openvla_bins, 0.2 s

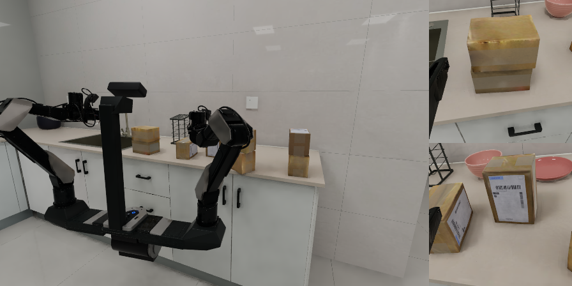R -37 -66 1018, 18 -23 96, 97 20 -13, 106. L -559 -152 1134, 51 -12 85, 85 15 -50, 106. Camera 371, 0 -97 -22

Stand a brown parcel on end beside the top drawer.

124 134 134 130 124 136 254 145 128 128 125 143 133 255
